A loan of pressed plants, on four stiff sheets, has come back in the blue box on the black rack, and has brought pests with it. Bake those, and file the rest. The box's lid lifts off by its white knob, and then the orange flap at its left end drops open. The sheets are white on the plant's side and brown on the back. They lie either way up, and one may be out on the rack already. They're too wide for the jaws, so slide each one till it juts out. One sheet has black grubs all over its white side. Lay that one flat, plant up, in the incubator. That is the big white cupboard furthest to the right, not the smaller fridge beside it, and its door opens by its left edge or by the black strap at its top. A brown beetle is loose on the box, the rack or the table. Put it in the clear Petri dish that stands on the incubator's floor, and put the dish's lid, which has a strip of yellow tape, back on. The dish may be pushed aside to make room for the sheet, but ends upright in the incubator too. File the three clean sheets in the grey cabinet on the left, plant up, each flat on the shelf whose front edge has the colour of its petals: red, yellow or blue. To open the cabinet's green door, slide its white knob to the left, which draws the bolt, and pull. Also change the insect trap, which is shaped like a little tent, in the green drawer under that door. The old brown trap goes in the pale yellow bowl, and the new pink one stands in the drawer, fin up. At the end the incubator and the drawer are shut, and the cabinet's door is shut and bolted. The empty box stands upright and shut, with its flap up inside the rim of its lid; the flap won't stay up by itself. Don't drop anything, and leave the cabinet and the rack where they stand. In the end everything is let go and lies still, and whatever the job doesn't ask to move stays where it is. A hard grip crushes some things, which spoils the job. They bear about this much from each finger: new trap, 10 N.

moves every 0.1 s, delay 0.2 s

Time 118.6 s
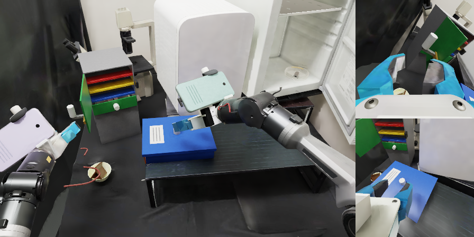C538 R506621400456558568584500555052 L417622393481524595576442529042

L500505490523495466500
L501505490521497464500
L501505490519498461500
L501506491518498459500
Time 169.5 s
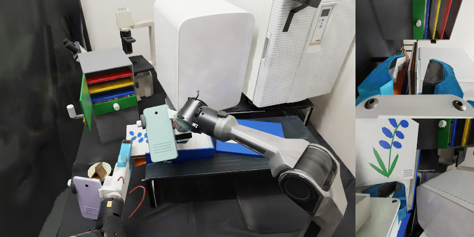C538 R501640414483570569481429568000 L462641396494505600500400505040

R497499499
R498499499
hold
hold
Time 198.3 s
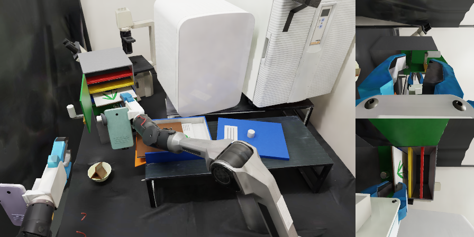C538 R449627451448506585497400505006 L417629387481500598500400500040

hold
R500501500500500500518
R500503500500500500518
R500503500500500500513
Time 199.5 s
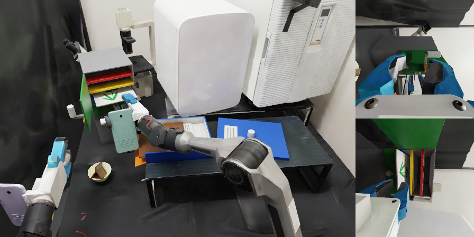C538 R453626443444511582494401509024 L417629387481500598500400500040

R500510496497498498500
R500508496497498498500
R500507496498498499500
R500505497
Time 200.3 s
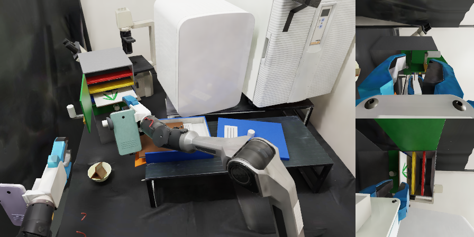C538 R453627441442513581493401511024 L417629387481500598500400500040

R500502500
R500502500
hold
R500502500
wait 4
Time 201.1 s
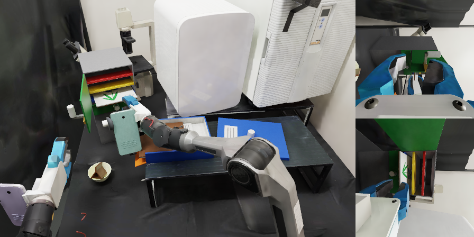C538 R453627441442513581493401511024 L417629387481500598500400500040

R496502499500500500476
R492502498499500500476
R488503496500500499490
R485503496
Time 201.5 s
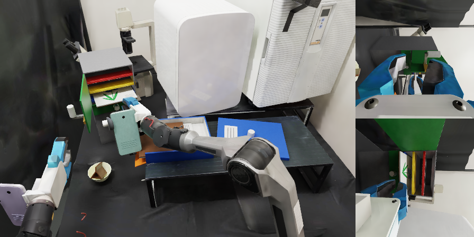C538 R453627441442513581493401511000 L417629387481500598500400500040

R488502496
R491501497
R490500506
R488496515
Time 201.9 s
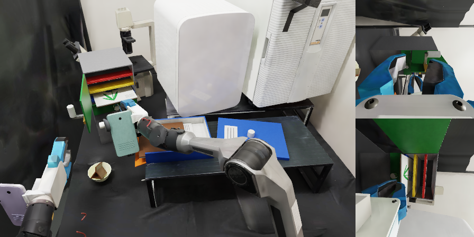C538 R450629440442515580490401511000 L417629387481500598500400500040

R487493521
R488493523
R489494524
R489494523
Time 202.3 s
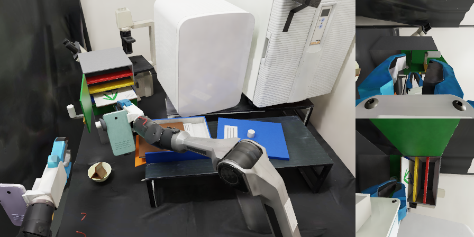C538 R446630445442515580490401511000 L417629387481500598500400500040

R490494521
R490494518
R491493515
R492494513
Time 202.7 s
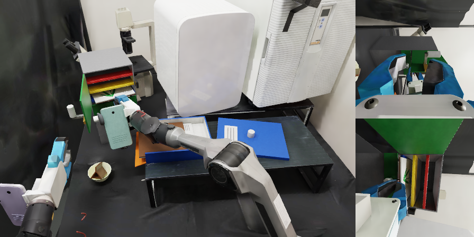C538 R443630452442515580490401511000 L417629387481500598500400500040

R495494509
R497494505
R498494502
R498495501
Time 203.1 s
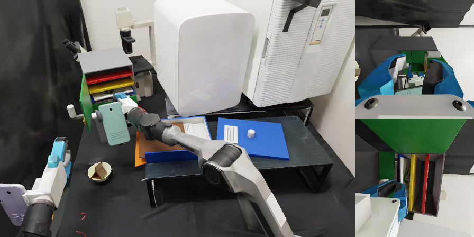C538 R441630455443514581490401511000 L417629387481500598500400500040

R499495501
R499495501
R499495501
R499496501
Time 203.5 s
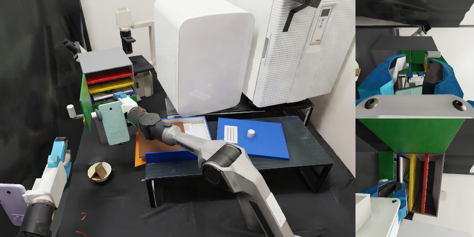C538 R441629456443514581491401511000 L417629387481500598500400500040

R500496501
R500496501
R500496501
R511486486 L512502499503503499500
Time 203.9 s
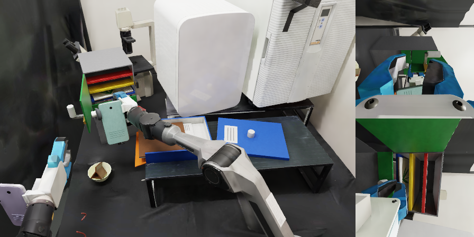C538 R441629456443514581492401512000 L417629387481500598500400500040

R522475470 L523505498507505498500
R531468458500499501500 L530506496509506498500
R534461454500499501500 L532503495510505499500
R541474457497496501500 L530501494509505500500
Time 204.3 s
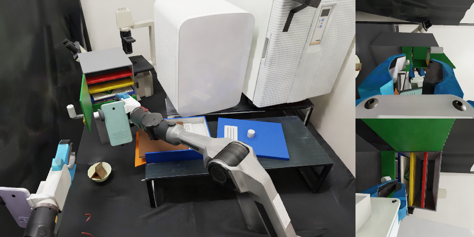C538 R447626449443516580491401513000 L423633387486497599496400497040

R548490462493494499500 L529501494508504501500
R554506467488493498500 L528501494505504501500
R558513471486493496500 L527502494503504502500
R555513472486495496500 L526504494500504503500
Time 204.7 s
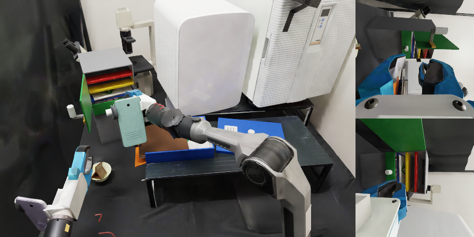C538 R461618436438521576492402520000 L436636385495490599495401490040

R538510478489498497500 L516502496
R540512477488500495500 L517503496498502502500
R548515475486503492500 L522505496496503502500
R558517472484505491500 L527508496493504503500
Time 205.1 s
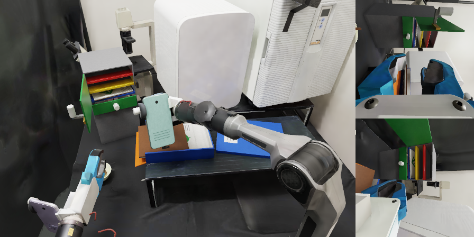C538 R477620428436532570487406532000 L444637383501491600497400491040

R563517472484509489500 L527508496488504502500
R563518471485512487500 L528507495485504502500
R564519471485516486500 L519505496489503502500
R566517473487519485500 L509503497494501501500
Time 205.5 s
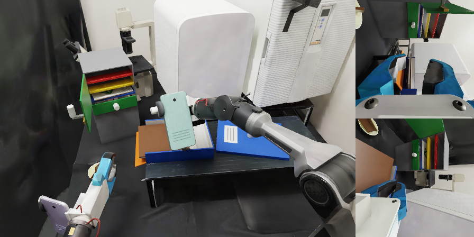C538 R496624419446551566481415550000 L454639381507502600498400502040

R566514473490522485500 L505501509499498500500
R565511473492524485500 L509499521501495500500
R544506483495517489500 L513497528502494500500
R524502492498510494500 L515494531504494499500
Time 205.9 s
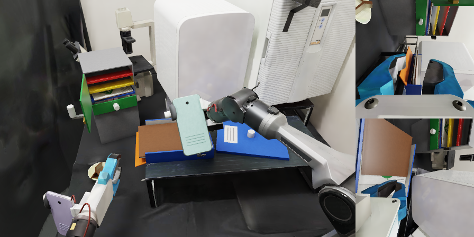C538 R518630409472569567480427566000 L456643383504508600500400508040

R507498498501503498500 L515493531505494499500
R501498500 L516495531504494499500
L512494521504496499500
L508493510503499499500
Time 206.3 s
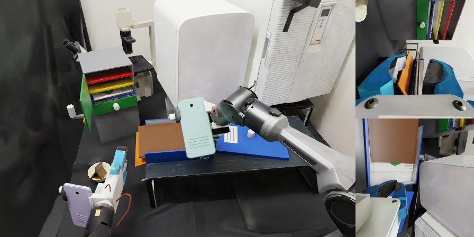C538 R524631407481571567482430569000 L459645394495507600500400507040

L506492503
L506494501
L506494501
L506494501
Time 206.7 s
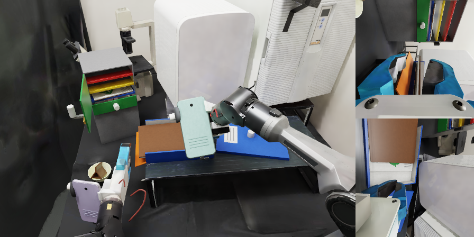C538 R524630407482571568482429568000 L460644396492506600499400506040

L505495501
L504497501
L502499500
hold
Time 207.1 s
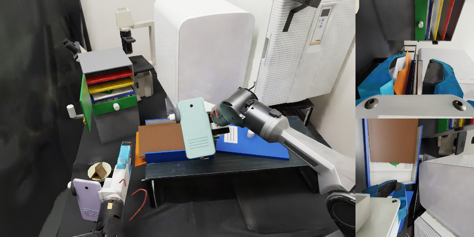C538 R524630407481571568482429568000 L461643396493505600499400505040

hold
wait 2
R488508507
R477516515
R470523521
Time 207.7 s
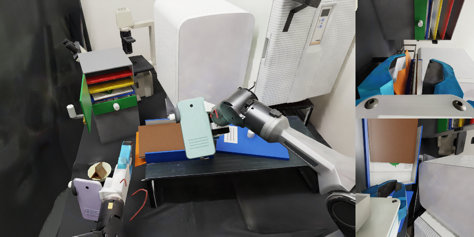C538 R523630407481570569482429568000 L462643396494505600499400505040

R468525523
R478519518
R488513512
R495506506
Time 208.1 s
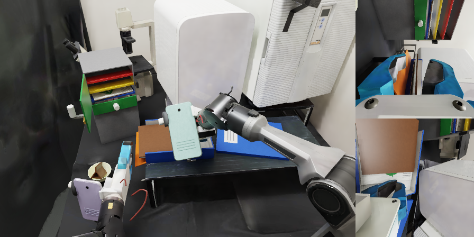C538 R514639413482571568481430569000 L462643396494505600499400505040

R498504503
R500505502
R500506501
R495506501
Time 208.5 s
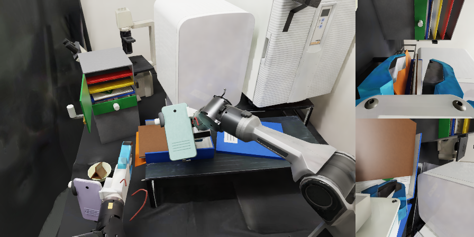C538 R513639414481570569482428568000 L462643396494505600499400505040

R489505500
R485504499
R483500499
R481500498
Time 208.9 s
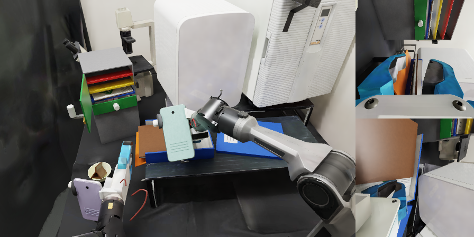C538 R510640414481570569481429568000 L462643396494505600499400505040

R477501497
R476501497
R478501497
R487501498
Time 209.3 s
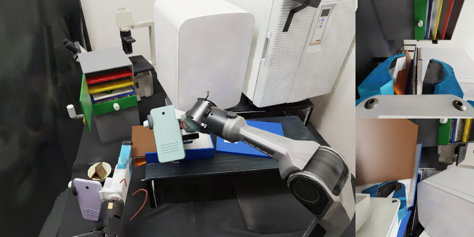C538 R503641414481570569481429568000 L462643396494505600499400505040

R494501499
hold
hold
hold
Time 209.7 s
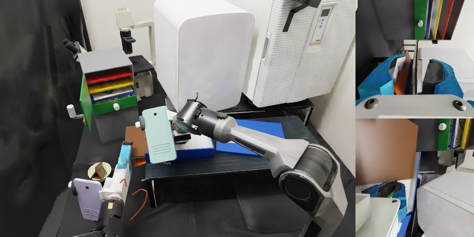C538 R500641413481570569481429568000 L462643396494505600499400505040

hold
hold
hold
hold
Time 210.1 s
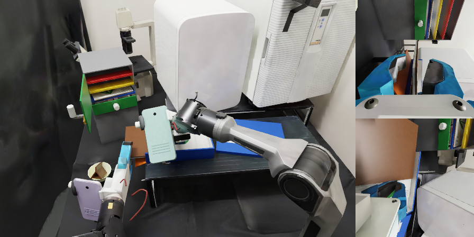C538 R500641413482570569481429568000 L462643396494505600499400505040

hold
L500501500500500500460
L500500500500500500460
L500500500500500500476
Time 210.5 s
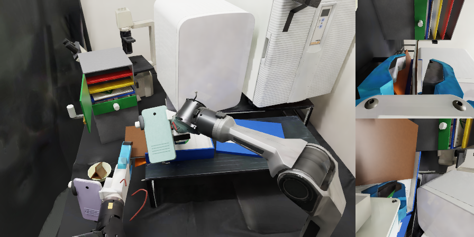C538 R500641413482570569481429568000 L462643396494505600499400505024

hold
hold
hold
hold
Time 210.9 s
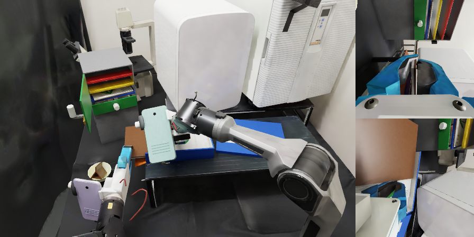C538 R500641413482570569481429568000 L461642396494504600499400504005

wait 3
R510481498500498500540
R520461496500496499540 L500500501
R524457490503485494532 L500488501501500501496
R525460486507475490513 L499476501
R522468483512467487500 L501469503507504501496
R519476482514464485500 L501465506514506500496
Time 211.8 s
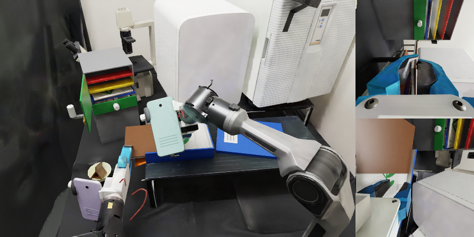C538 R505628411476570568470428563043 L462641396494505600501400505005

R516478482519465485500 L502466508517510497496
R515476483522466486500 L506468508518513495496
R515474483526469486500 L510471508515515493496
R515472484529472485500 L512471508513517491496
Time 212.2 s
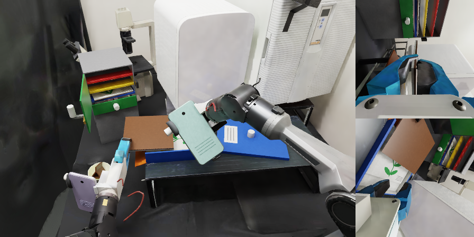C538 R512622405460564565438429533044 L461633399502491600501400491005

R514471484532475484500 L511471507510518490496
R516470485534478484500 L510472507507519489496
R514471486536481482500 L511472506504520490496
R512471487538483480500 L511468507503521491496
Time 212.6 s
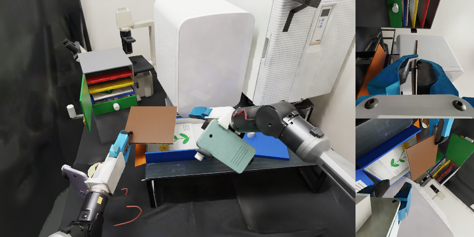C538 R518614399449552569422438490044 L463629402518482597490402484005

R508474488540485476500 L510468507500521495496
R506476489542487473500 L509470507497522498496
R502482490543489470500 L510471506495521503496
R499485490544490468500 L511473506493521508496
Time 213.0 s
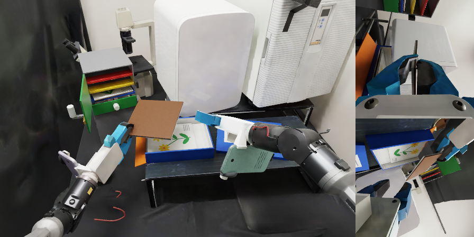C538 R520608394446536576416473453044 L465622406537483591482402490005

R495491490546491465500 L509476506490519514496
R493494491548492462500 L506478506489516519496
R487497492550492461500 L504485502492510513496
R482498491551492460500 L502491499495505505496
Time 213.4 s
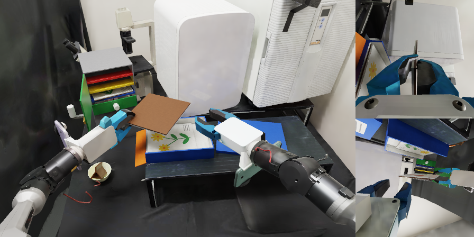C538 R518607391446520581425531442044 L467615409557499582498400501005

R476500490552490459500 L502495498497502498496
R471502488552487458500 L500494500499501496496
R466508486549482459500 L499491501500500496496
R462512483546477460500 L499489501501500496496
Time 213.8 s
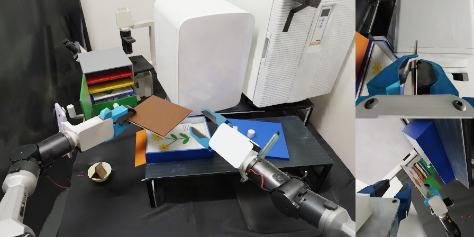C538 R513609390443502582460586470044 L468616409561508579505400506005

R471508483530481474500 L499489501501500497496
R483502485516488489500 L499491501
R495494492506496499500 L499494501
R500493498502499502500 L499498501
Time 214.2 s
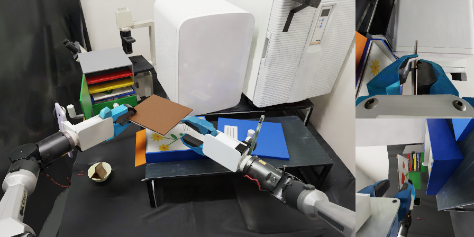C538 R503614387426499568499600500044 L468614409561506579503400505005

R501495500
R501495500
R501496500
R501497500
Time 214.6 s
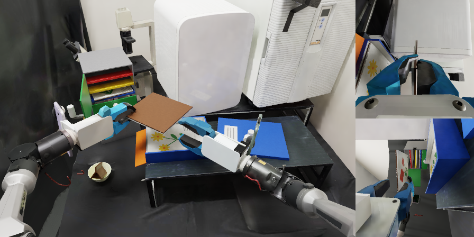C538 R503613386426497567499600502044 L468613409561505579502400505005

R501498501
hold
hold
hold
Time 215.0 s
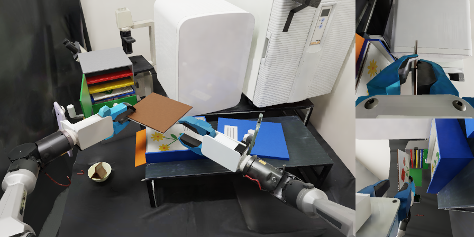C538 R503612386426496567498600503044 L468613409561505579502400505005

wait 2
R492499506
R484497512
R480497514499500499500
R482498515
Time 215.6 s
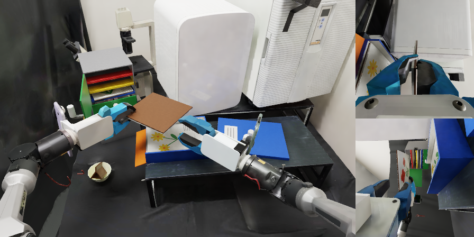C538 R501612388425496567496600501044 L468613409561505579502400505005

R483500514
R484501513
R489501508
R495500504
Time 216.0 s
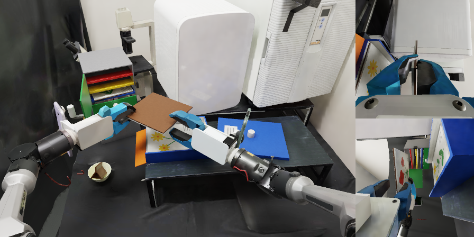C538 R495612392426497567496600500044 L468613409561505579502400505005

R498500501
hold
hold
hold
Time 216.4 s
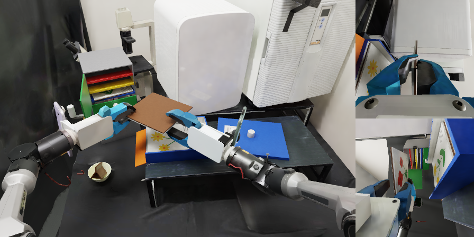C538 R494612393426497567496600500044 L468613409561505579502400505005

hold
hold
R499500499501500500460
R499500499501500500460
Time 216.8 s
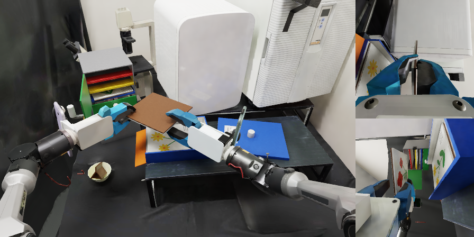C538 R494612394426498567497600500044 L468613409561505579502400505005

R500500500500500500472
R500501500500500501492
R500500500500500501495
R500500499500500501495
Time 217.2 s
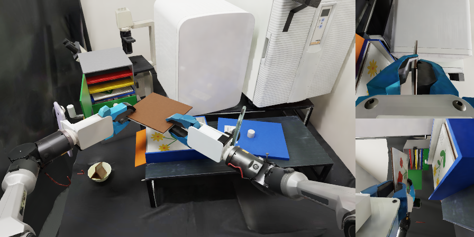C538 R494612394426498567498600501006 L468613409561505579502400505005

R500500499500500501495
hold
hold
hold
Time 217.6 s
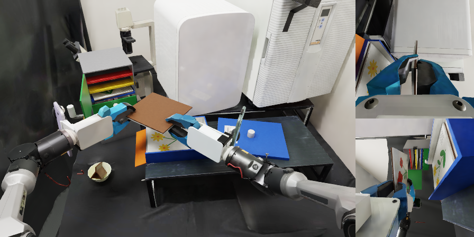C538 R494612394426497567498600501006 L468613409561505579503400505005

hold
hold
R500499500 L500501500499499499536
R500498500 L500501500499499500536
R500497499 L489501487500494500525
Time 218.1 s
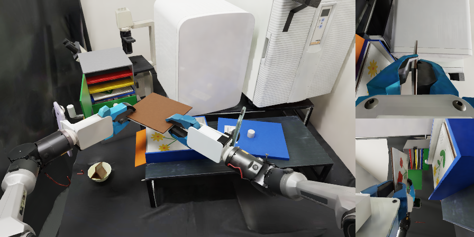C538 R494612393426497567497600501006 L468613409561505579502400505015

R500495499 L478502473500488501506
R500495499 L465507468500482501500
R500495499 L456512471500478501500
R511485492499499500495 L447522478500475502500
